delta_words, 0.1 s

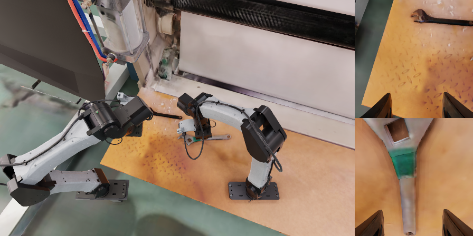R 114 863 380, 18 98 3, -7 -1 100, 54. L -165 678 329, -1 88 48, 100 5 -5, 48. Camera 926, 0 89 46, 100 0 0

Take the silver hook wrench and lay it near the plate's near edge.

R right 3 down 18 near 4 tipnear 1 tipright 1 open 1 L right 0 tipaway 0 close 1
